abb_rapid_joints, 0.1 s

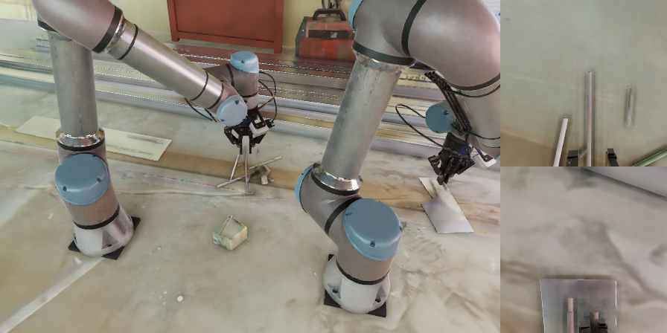R joints 42 -79 126 -137 -90 118, 400 -577 33, -1 0 -100, 25 -97 0, 8. L joints 37 -79 122 -133 -90 112, 386 33 51, 0 0 -100, 26 -97 0, 24. Camera -533 -204 795, 74 18 -65, 23 -97 0
T_ROB_R: MoveAbsJ [42.3,-78.8,125.6,-137.1,-89.8,118.0], vmax, fine, tool0;
T_ROB_R: g_MoveTo 8.1;
T_ROB_L: MoveAbsJ [36.7,-78.7,121.8,-133.2,-89.7,112.2], vmax, fine, tool0;
T_ROB_L: g_MoveTo 24.4;

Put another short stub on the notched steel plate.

T_ROB_R: MoveAbsJ [42.3,-77.3,126.4,-139.4,-89.8,118.0], vmax, fine, tool0;
T_ROB_R: g_MoveTo 0.1;
T_ROB_L: MoveAbsJ [37.9,-76.9,121.4,-134.6,-89.7,113.5], vmax, fine, tool0;
T_ROB_L: g_MoveTo 9.3;
